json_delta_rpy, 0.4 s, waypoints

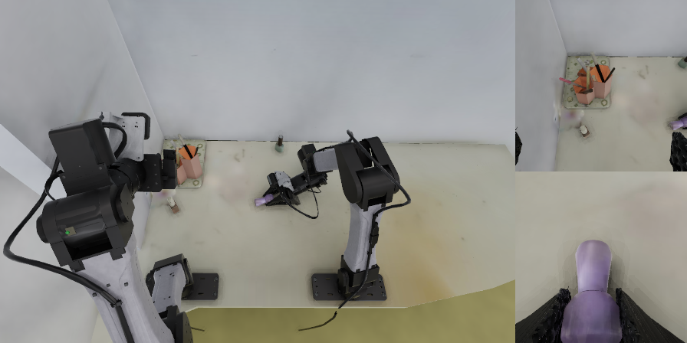R 267 -12 17, -23 83 -50, 96 27 -1, 31. L 169 244 394, 78 0 -63, -1 -100 -1, 94. Camera -141 44 856, 52 -2 -85, 0 -100 3

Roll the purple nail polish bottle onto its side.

{"right": {"position": {"x": -0.3, "y": -1.5, "z": 1.2}, "rotation": {"roll": -0.5, "pitch": 0.5, "yaw": 0.0}, "grip": 0.52}, "left": {"position": {"x": -0.1, "y": -0.2, "z": -0.1}}}
